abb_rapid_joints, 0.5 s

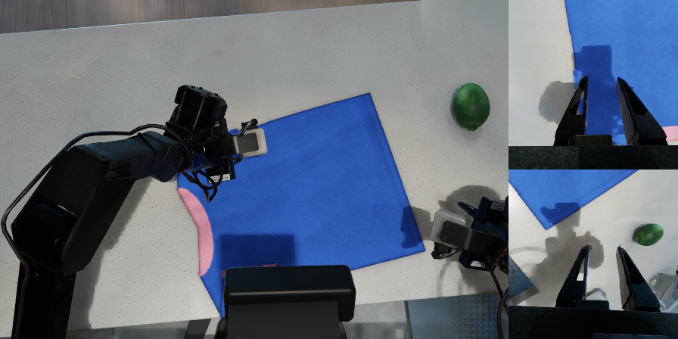R joints 2 80 -19 -20 9 -73, 277 -299 162, 52 17 -84, 84 -26 47, 29. L joints -29 126 -79 1 -6 57, 418 58 72, 28 -44 -85, -96 -15 -23, 29. Camera 141 30 1014, 25 0 -97, -1 -100 0
T_ROB_R: MoveAbsJ [2.1,79.8,-19.2,-20.2,8.8,-73.3], vmax, fine, tool0;
T_ROB_R: g_MoveTo 28.9;
T_ROB_L: MoveAbsJ [-29.0,126.1,-79.3,1.0,-5.9,56.8], vmax, fine, tool0;
T_ROB_L: g_MoveTo 28.6;

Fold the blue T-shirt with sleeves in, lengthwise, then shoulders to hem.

T_ROB_R: MoveAbsJ [-3.0,79.9,-21.9,-18.7,13.4,-72.5], vmax, fine, tool0;
T_ROB_R: g_MoveTo 30.0;
T_ROB_L: MoveAbsJ [-30.9,137.6,-107.4,20.9,1.5,50.9], vmax, fine, tool0;
T_ROB_L: g_MoveTo 30.0;
